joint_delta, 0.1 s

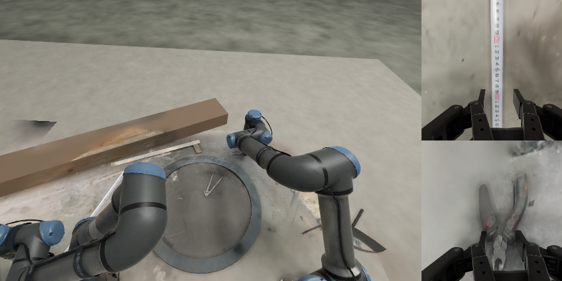R joints -68 -133 -77 -61 90 94, 727 -241 17, 0 0 -100, -96 -29 0, 41. L joints 14 -49 -156 -65 90 118, 84 589 51, 0 0 -100, -26 -97 0, 41. Camera -44 -27 977, 66 0 -75, 4 -100 3

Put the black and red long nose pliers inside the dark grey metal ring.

R499504502494500499461 L500500500500500500499
